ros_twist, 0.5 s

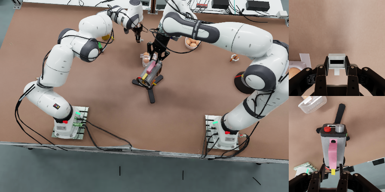R 286 -19 329, -42 24 -88, -49 -87 -1, 36. L 631 99 69, -1 -4 -100, 100 4 -1, 36. Camera -302 10 1276, 36 1 -93, 6 -100 1

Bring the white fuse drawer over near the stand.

right_twist: {linear: {x: 0.000, y: 0.000, z: 0.000}, angular: {x: 0.00, y: 0.00, z: 0.00}}
right_gripper: {position: 0.036}
left_twist: {linear: {x: 0.000, y: -0.001, z: -0.036}, angular: {x: 0.00, y: 0.00, z: -0.07}}
left_gripper: {position: 0.000}
